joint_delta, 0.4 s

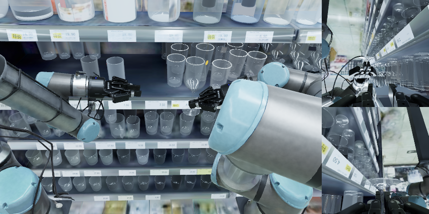R joints 60 -119 136 -70 -33 -132, 316 -143 47, 13 89 -43, -99 14 0, 9. L joints 52 -86 144 -223 -132 11, 328 61 101, 15 -97 -20, 99 16 0, 31. Camera -339 7 557, 78 -4 -62, -3 -100 2

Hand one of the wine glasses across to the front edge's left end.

R671564499312549645491 L436569441478473498501
